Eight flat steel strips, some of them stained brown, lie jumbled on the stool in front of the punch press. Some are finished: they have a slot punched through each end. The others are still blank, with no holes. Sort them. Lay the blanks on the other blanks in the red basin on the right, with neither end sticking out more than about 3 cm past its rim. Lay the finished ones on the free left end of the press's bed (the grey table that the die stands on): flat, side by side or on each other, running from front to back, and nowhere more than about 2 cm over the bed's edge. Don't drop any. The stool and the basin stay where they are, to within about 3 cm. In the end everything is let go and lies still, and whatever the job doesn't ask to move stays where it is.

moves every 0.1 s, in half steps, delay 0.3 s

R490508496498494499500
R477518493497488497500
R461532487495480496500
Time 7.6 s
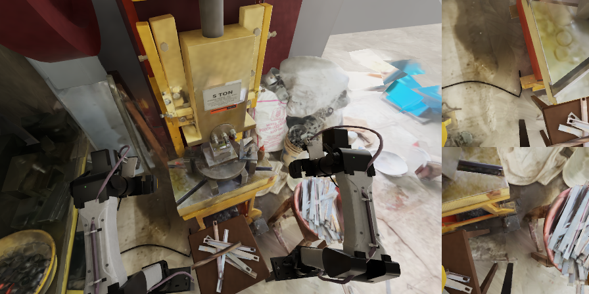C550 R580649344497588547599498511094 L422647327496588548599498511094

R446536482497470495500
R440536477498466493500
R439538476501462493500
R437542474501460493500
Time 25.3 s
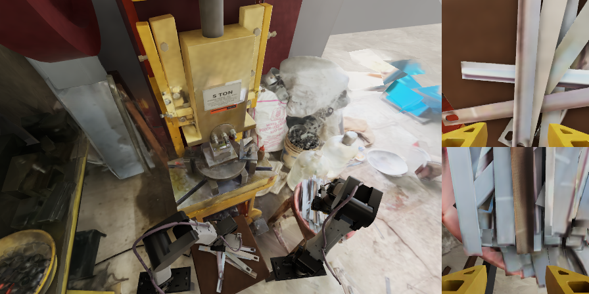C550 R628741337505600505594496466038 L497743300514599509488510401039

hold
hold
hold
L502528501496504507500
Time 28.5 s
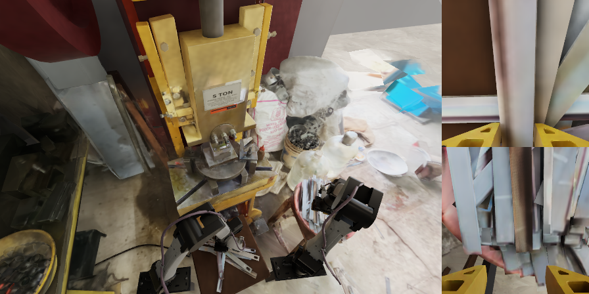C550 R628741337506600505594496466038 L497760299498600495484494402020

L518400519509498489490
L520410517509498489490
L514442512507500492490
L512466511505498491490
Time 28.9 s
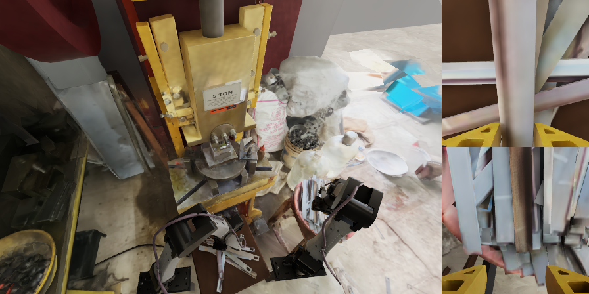C550 R628741337506600505594496466038 L496749299494600495484494402020

L509480508504498493490
L508482507502500494490
L506482508504500495490
L508482507504500495490
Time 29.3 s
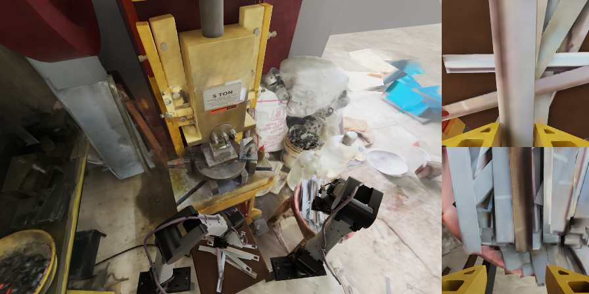C550 R628741337506600505594496466038 L497742300496600497484496401020

L508484507
L505490504
L502496504
hold
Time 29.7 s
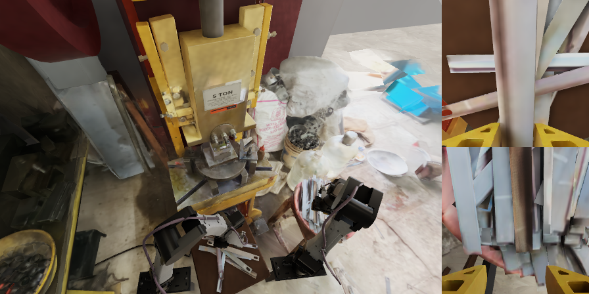C550 R628741337506600505594496466038 L497740300498600498483497401020

hold
L490488505500492500490
L479476508500486500490
L461458514501476498490
L446448514501468498490
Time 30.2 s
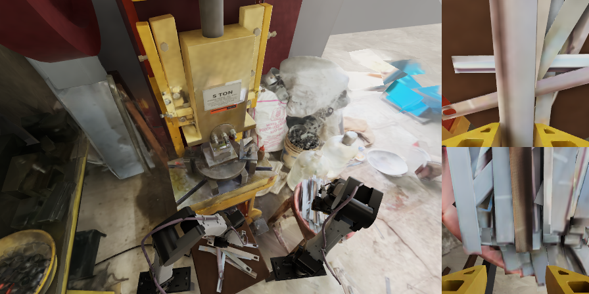C550 R628741337506600505594496466038 L498739301498600498483498401020

L427440505500458500490
L413438496499452502490
L410438488500448500490
L410440485500446500490
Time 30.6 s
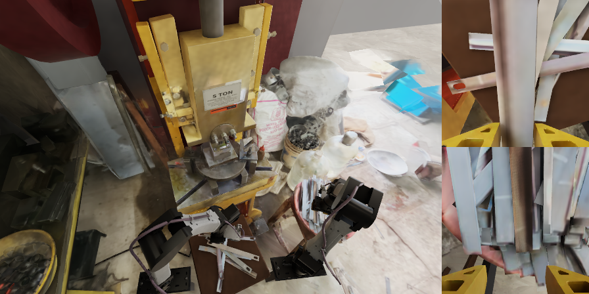C550 R628741337506600505594496466038 L492730304500600499494499400020

L411446480498444499490
L412452479498444499490
L418458479498444499490
L421462478497444500490
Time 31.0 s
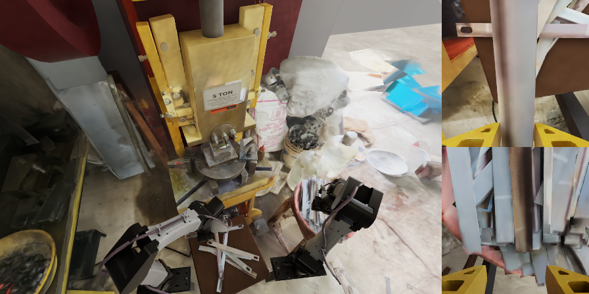C550 R628741337506600505594496466038 L478717303502600501520501402020

L425470482497444500490
L430474486497446500490
L436476494497446500490
L441478501498446499490
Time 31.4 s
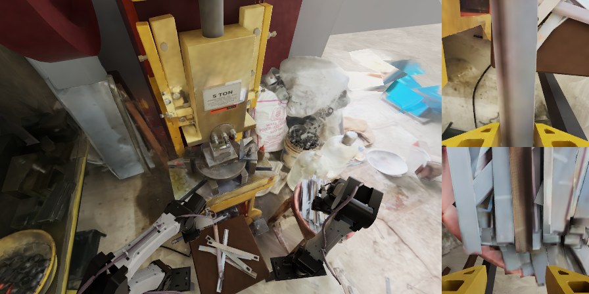C550 R628741337506600505594496466038 L464706301503600503547501412020

L449476516501446498490
L454474526501446498490
L458478535501446498490
L460484540498446499490
